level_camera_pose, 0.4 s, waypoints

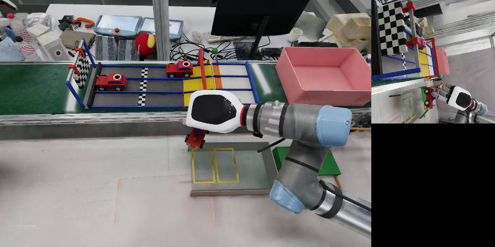R 82 563 340, 4 99 10, -92 0 40, 38, tips -20 112 195, -18 165 197, -17 126 121, -38 126 106, -58 118 91. L -478 346 556, 98 -15 12, -12 0 99, 54, tips 6 101 198, 2 169 198, 8 123 121, 30 123 107, 51 116 93. Camera 823, 4 85 52, 100 -5 0
R520641335504599510408500540038t500500500i500500500m500500500r500500500l500500500 L380587389598485512488500599054t500500500i500500500m500500500r500500500l500500500

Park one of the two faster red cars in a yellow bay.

R545658325500599511400500504000 L380586389598485512488500599058t500501500i500499500
